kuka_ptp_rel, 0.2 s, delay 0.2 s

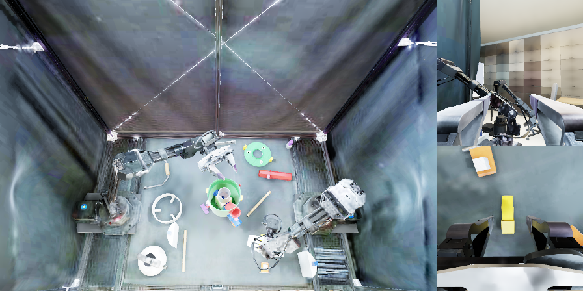R joints 32 5 29 -7 61 145, -149 -196 61, 14 -4 -99, 31 95 1, 48. L joints 32 28 -6 -112 97 109, 73 -40 367, -78 -49 40, -52 85 1, 46. Camera -248 10 1228, 45 -1 -89, 0 -100 1

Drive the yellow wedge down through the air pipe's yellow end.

R: PTP_REL {A1 0.09, A2 0.00, A3 0.06, A4 0.01, A5 -0.05, A6 0.06}
R: GRIP(46.9)
L: PTP_REL {A1 -0.06, A2 -0.16, A3 0.30, A4 -0.01, A5 -0.19, A6 0.04}
L: GRIP(46.1)
